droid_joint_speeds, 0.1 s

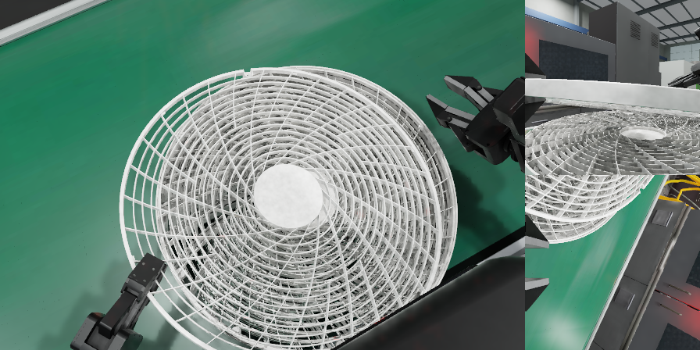R joints 50 -27 -27 -147 -13 34 11, 349 -349 205, 90 9 -44, 26 -91 34, 29. L joints 28 29 10 -116 -63 -51 4, 319 130 206, 57 -82 -1, -1 1 -100, 13. Camera 167 50 836, 30 -16 -94, -47 -88 0

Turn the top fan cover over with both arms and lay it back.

[0.32, -0.11, 0.05, 0.40, 0.58, -1.14, -0.03, 0.34, -0.10, 0.13, -0.01, -0.06, 0.29, 0.01, -0.26, 1.00]
